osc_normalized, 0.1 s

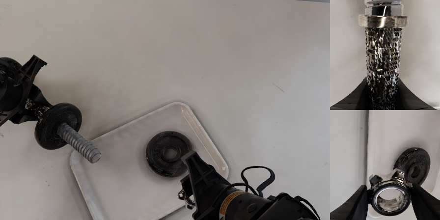R 255 -51 80, 39 36 -85, 62 57 53, 46. L 393 256 54, 21 -35 -91, 80 -48 36, 23. Camera 92 -18 647, 48 5 -88, 11 -99 0

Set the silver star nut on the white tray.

[-0.007, -0.050, -0.015, -0.031, 0.070, -0.076, 0.32, 0.000, 0.000, 0.000, 0.000, 0.000, 0.000, 1.00]
